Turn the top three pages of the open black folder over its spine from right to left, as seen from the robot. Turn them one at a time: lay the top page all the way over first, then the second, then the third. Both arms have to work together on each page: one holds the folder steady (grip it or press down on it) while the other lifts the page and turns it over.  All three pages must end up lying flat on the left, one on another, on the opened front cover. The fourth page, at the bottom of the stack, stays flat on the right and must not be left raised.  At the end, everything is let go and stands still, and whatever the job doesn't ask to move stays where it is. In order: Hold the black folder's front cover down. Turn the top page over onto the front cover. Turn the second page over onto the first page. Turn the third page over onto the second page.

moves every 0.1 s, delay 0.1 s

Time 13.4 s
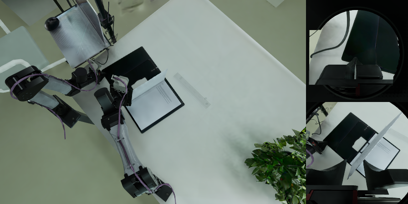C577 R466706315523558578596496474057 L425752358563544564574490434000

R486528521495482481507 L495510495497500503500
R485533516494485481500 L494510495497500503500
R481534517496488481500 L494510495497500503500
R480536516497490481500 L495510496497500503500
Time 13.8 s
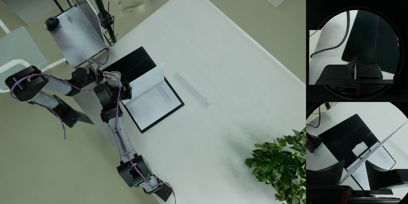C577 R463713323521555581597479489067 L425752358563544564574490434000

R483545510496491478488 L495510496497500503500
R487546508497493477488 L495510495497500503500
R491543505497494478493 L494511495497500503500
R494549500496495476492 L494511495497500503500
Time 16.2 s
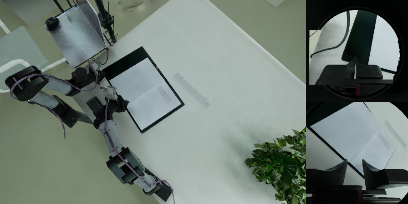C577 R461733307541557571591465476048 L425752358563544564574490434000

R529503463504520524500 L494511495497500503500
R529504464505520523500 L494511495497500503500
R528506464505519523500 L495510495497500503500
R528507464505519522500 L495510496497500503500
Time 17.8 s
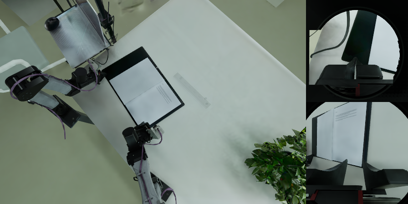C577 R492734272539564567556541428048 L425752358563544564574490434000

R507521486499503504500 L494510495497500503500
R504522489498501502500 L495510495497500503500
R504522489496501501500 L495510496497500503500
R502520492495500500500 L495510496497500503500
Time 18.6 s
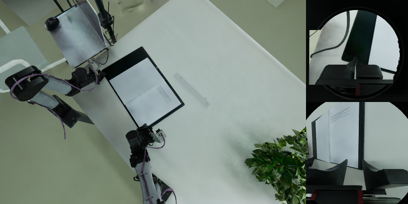C577 R494740269539563567549547427048 L425752358563544564574490434000

R497512502 L495510496497500503500
R496508503 L495510496497500503500
R496505503 L495511495497500503500
R496503502 L495511495497500503500
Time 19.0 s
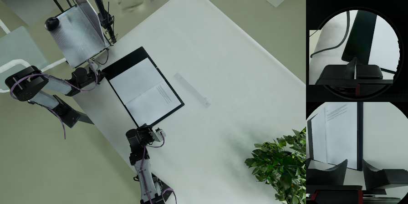C577 R494743270540565565549545425048 L425752358563544564574490434000

R497503501 L494511495497500503500
R497504500 L494511495497500503500
R497504500 L495510495497500503500
R497504500 L495510496497500503500
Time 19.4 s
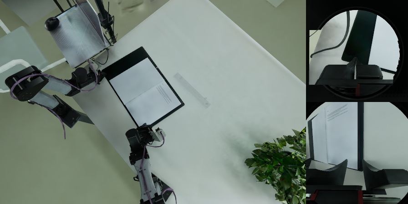C577 R494743270540565565548546425048 L425752358563544564574490434000

R497503500 L495510496497500503500
R498501500 L495511495497500503500
L494511495497500503500
L494511495497500503500
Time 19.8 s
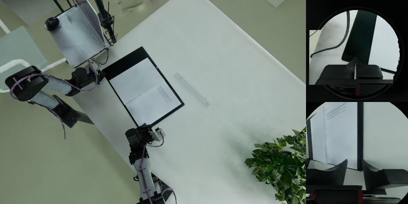C577 R493744270539565565549545425048 L425752358563544564574490434000

L495510495497500503500
L495510496497500503500
L495510496497500503500
L495510495497500503500
R498503503 L495511495497500503500
R496505506 L495511495497500503500
R495507507 L494511495497500503500
R496507507 L494511495497500503500
R497505505 L495510495497500503500
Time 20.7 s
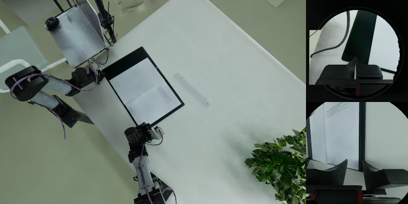C577 R492746272539566565549545425048 L425752358563544564574490434000

R498504505 L495510496497500503500
R497503505 L495510496497500503500
R498502504 L495510495497500503500
R498501504 L494511495497500503500
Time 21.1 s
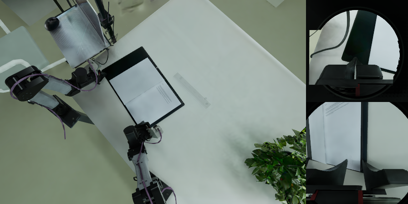C577 R490747274538566565549545425048 L425752358563544564574490434000

R499500505 L494511495497500503500
R500500504 L495510496497500503500
R501500502 L495510496497500503500
R502500501 L495510495497500503500
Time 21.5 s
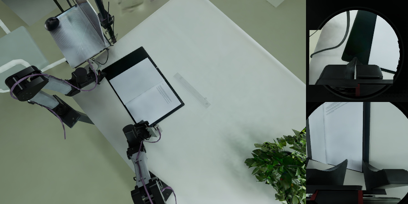C577 R489748275538566565549545425048 L425752358563544564574490434000

R502500501 L495510495497500503500
R502499501 L494511495497500503500
R502499501 L494511495497500503500
R502499501 L495510496497500503500
R502499501 L495510496497500503500
R502499500 L495510495497500503500
R502499500 L495511495497500503500
L494511495497500503500
L494511495497500503500
L495510495497500503500
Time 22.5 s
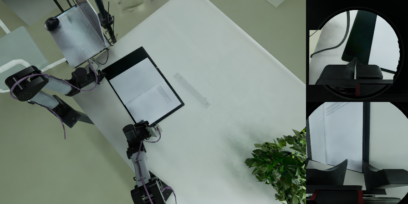C577 R490748275539566565549545425048 L425752358563544564574490434000

L495510496497500503500
R500496500 L495510496497500503500
R500493500 L495511495497500503500
R500488500 L495510495497500503500
R500483500 L494511495497500503500
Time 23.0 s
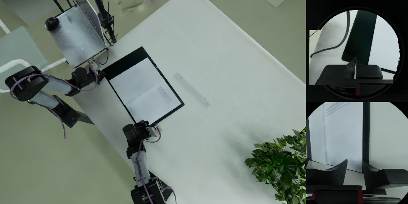C577 R490747275539566564549544425048 L425752358563544564574490434000

R499477502 L495511495497500503500
R498474503 L495510495497500503500
R498480503 L495510496497500503500
R498487502 L495510495497500503500
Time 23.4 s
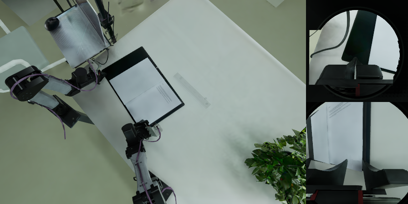C577 R490742275540566563549543424048 L425752358563544564574490434000

R498492502 L495511495497500503500
R498493502 L495510495497500503500
R498493502 L494511495497500503500
R498493501 L495511495497500503500
R498493501 L495510496497500503500
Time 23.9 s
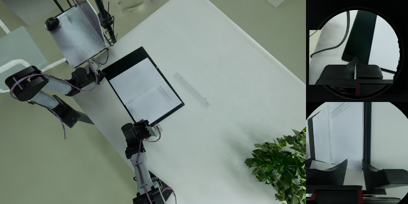C577 R490741275540566564549543424048 L425752358563544564574490434000

R498495501 L495510496497500503500
R498498501 L495511495497500503500
L495511495497500503500
L495511495497500503500
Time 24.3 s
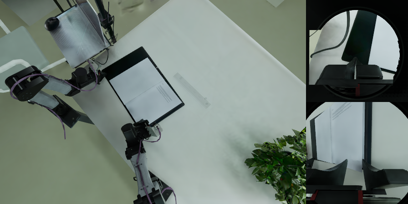C577 R490739276540565564549544425048 L425752358563544564574490434000

L494511495496500503500
L495511495497500503500
L495510495497500503500
L494511495497500504500
R493485505 L495511495497500503500
R488470510 L495510495497500503500
R483455520497495496490 L495510495497500503500
R480448527494491493490 L495511495497500503500
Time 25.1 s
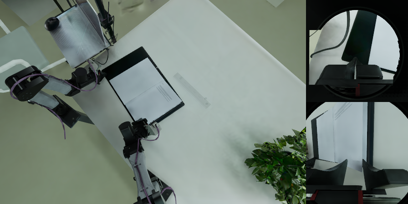C577 R487733278540566564550543425046 L425752358563544564574490434000

R481458528491486488485 L495511495497500503500
R484475524488481484490 L495511495497500503500
R485489520486478481494 L495511495497500503500
R485493520486476480500 L495511495497500503500
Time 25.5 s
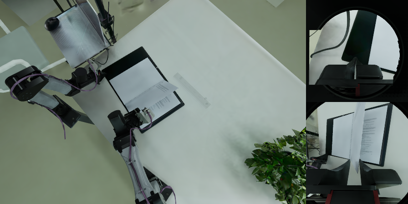C577 R480714289536564567561538430029 L425752358563544564574490434000

R484496521487475479500 L495511495497500503500
R485500522488474478500 L495511495497500503500
R485504522489474478500 L495510495497500503500
R486507524489474477500 L495511495497500503500
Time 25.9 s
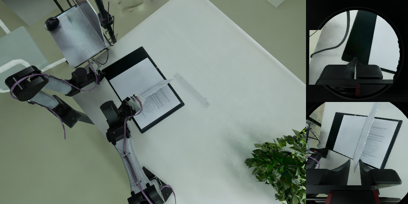C577 R473706298531563571579524444029 L425752358563544564574490434000

R486510527491474478514 L495511495497500503500
R486513530492474477514 L495511495497500503500
R487520530492474476519 L495510495497500503500
R488525532493475476512 L495510495497500503500
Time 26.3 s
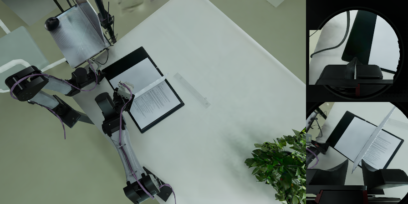C577 R467704309525559577593509464045 L425752358563544564574490434000

R490533532493476475520 L495510495497500503500
R491538532493477473514 L495511495497500503500
R491546527493481472506 L495511495497500503500
R490550523493485472500 L495511495496500503500
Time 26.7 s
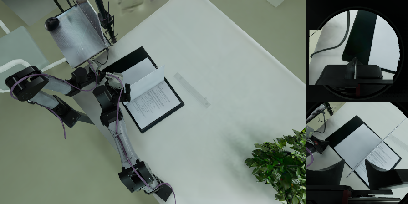C577 R462709321519554582598490484067 L425752358563544564574490434000

R491546515493489475500 L495511495497500503500
R494547511494491475491 L495510495497500503500
R496547509496493474491 L494511495497500504500
R500545507496495476495 L495511495497500503500
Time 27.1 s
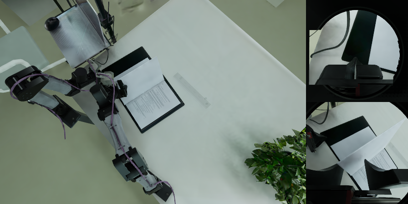C577 R456719327519552583596471496060 L425752358563544564574490434000

R501552502495496474490 L495510495497500503500
R501553500496496474490 L495511495497500503500
R505547497495497477495 L495510495497500503500
R507550491493498477500 L495511495497500503500
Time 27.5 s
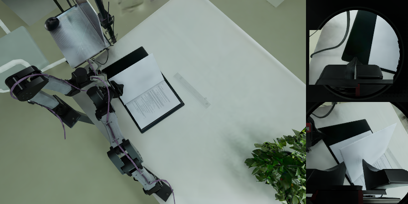C577 R451728330523545586589455500048 L425752358563544564574490434000

R507550488494498478500 L495511495497500503500
R504549484494498479500 L495511495497500503500
R503550479491499480500 L495511495496500503500
R501541478491500484500 L495511495497500503500
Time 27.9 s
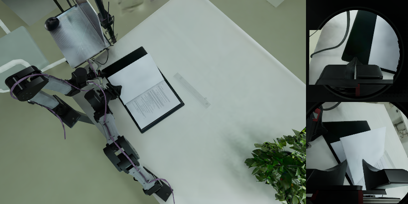C577 R448734329525540588583444502048 L425752358563544564574490434000

R500531479493501488500 L495510495497500503500
R503513480493503492500 L495511495497500504500
R506500482493505495500 L495511495497500503500
R516488484495511504500 L495510495497500503500
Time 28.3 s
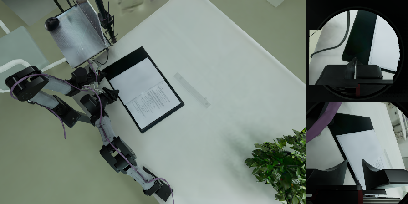C577 R444739323528544586578437506048 L425752358563544564574490434000

R523474487499516513500 L495511495496500503500
R529473484502520519500 L495511495497500503500
R530475483505522522500 L495510495497500503500
R535484480505523522500 L495511495497500504500
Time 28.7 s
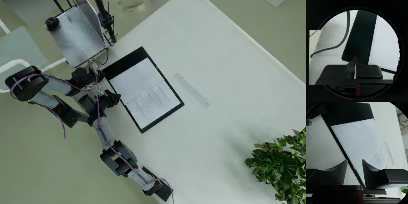C577 R448734316534552579583444501048 L425752358563544564574490434000

R539495474502523521500 L495511495497500503500
R542505467500522520500 L495510495497500503500
R541510465500521520500 L495511495497500503500
R540510464501521521500 L495511495497500503500
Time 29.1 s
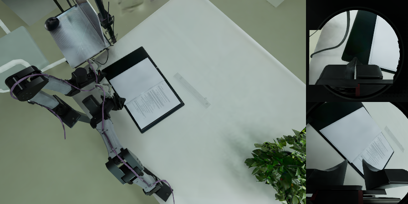C577 R457728309539556573591464480048 L425752358563544564574490434000

R539509463501521521500 L495511495496500503500
R538510463502520520500 L495511495497500503500
R537511463502520520500 L495510495497500503500
R537513463502519520500 L495511495497500504500
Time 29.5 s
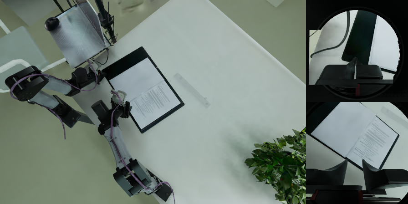C577 R467727299540562568591486460048 L425752358563544564574490434000

R537514463503519520500 L495511495497500503500
R538516462504519519500 L495510495497500503500
R537517462505519519500 L495511495496500503500
R537518461505519518500 L495511495497500503500
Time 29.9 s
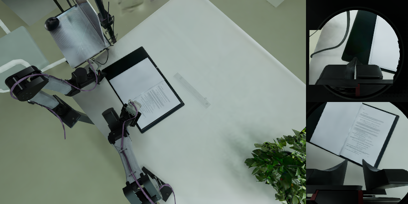C577 R476727288538565566582509444048 L425752358563544564574490434000

R537520460505519517500 L495510495497500503500
R536522461506518517500 L495511495497500504500
R535525461507518516500 L495511495497500503500
R532533464506516514500 L495510495497500503500
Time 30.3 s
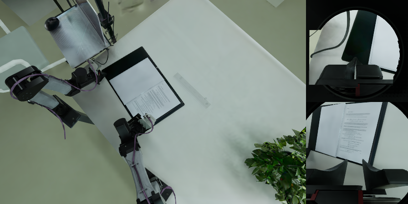C577 R486729278537565566566531432048 L425752358563544564574490434000

R527538469504513511500 L495511495496500503500
R523540472501511508500 L495510495497500503500
R518533477498507504500 L495510495497500503500
R514530481496505502500 L495511495497500504500
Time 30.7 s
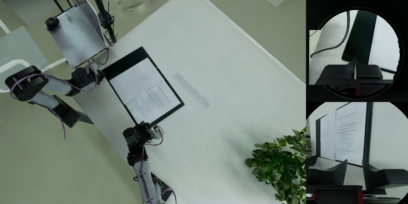C577 R492735272537563568552547429048 L425752358563544564574490434000

R512529485496503500500 L495511495497500503500
R511528485495502498500 L495510495497500503500
R509527487493501497500 L495511495496500503500
R508527490492501497500 L495511495497500503500
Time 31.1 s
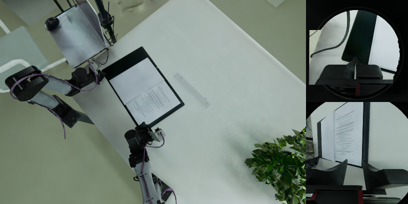C577 R492737272537562570548551429048 L425752358563544564574490434000

R507526492492501497500 L495510495497500503500
R505523494493501497500 L495511495497500503500
R504520496494500497500 L495511495497500503500
R503517498495501497500 L495511495497500503500
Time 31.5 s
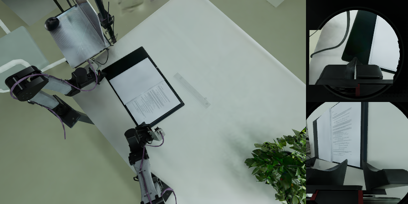C577 R492741272537563568548549427048 L425752358563544564574490434000

R503514499496501497500 L495511495497500504500
R504511498496501498500 L495510495497500503500
R505510496497500498500 L495510496497500503500
R506509495497500497500 L495511495497500503500
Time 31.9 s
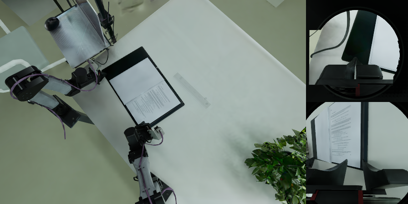C577 R491742273538564567548548427048 L425752358563544564574490434000

R506511494496500497500 L495511495497500503500
R506511493495500497500 L495511495496500503500
R506511493496500497500 L495511495496500503500
R506509494497500497500 L495510495497500503500
